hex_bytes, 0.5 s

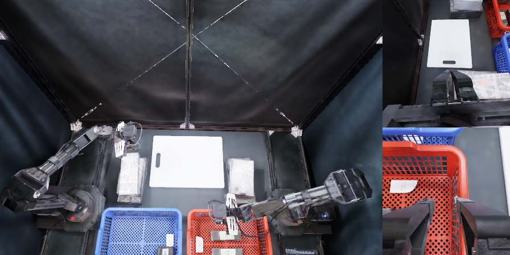R 125 1116 167, -58 81 2, 1 -1 100, 19. L -211 1075 457, 66 75 5, 9 -2 -100, 0. Camera 1255, 2 89 46, 100 -3 0

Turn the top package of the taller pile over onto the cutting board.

A87A619477DD8D4832FFF5718EC5A28D36D56EBFD7
